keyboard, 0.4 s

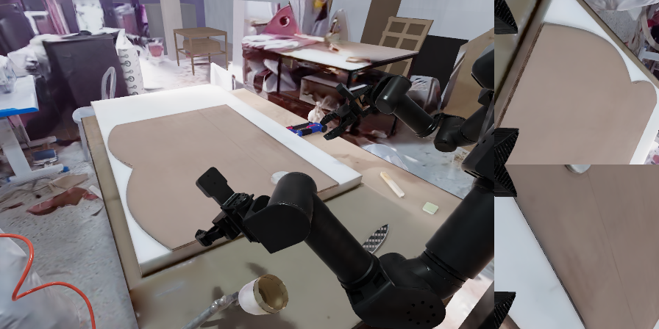R 325 544 1129, -70 70 13, 6 -12 99, 105. L -86 528 568, -42 61 67, 65 -31 69, 105. Camera 716, 0 53 85, 100 0 0

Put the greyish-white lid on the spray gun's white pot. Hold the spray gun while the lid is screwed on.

R> a17 r7 s35 i4 q10 l5 L> a11 r11 s46 i4 q6 l8
